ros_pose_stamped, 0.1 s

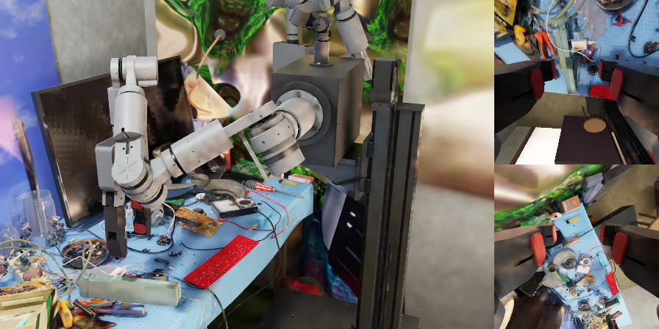R 220 -444 269, -2 4 -100, -86 52 4, 106. L 378 430 151, -2 1 -100, 1 -100 -1, 106. Camera -420 1593 866, 35 -87 -34, -93 -37 0
right_pose: {position: {x: 0.2198, y: -0.4440, z: 0.2692}, orientation: {x: 0.491, y: -0.871, z: -0.022, w: 0.000}}
right_gripper: {position: 0.1060}
left_pose: {position: {x: 0.3784, y: 0.4303, z: 0.1506}, orientation: {x: -1.000, y: -0.003, z: 0.010, w: 0.005}}
left_gripper: {position: 0.1060}

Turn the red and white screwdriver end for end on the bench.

right_pose: {position: {x: 0.2262, y: -0.4422, z: 0.2629}, orientation: {x: 0.464, y: -0.886, z: -0.018, w: 0.001}}
left_pose: {position: {x: 0.3785, y: 0.4302, z: 0.1507}, orientation: {x: -1.000, y: -0.003, z: 0.009, w: 0.005}}
